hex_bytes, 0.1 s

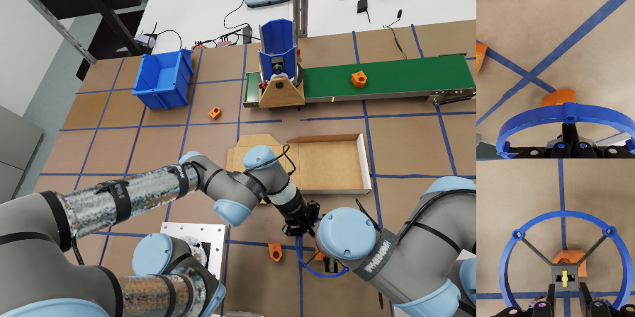R 81 727 64, 0 100 0, -10 0 -100, 26. L 49 770 103, 37 82 -44, 77 0 64, 3. Camera 859, -20 89 42, 98 22 0

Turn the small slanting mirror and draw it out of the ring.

802804807800800800C5F8327F583681B7F180DFF4
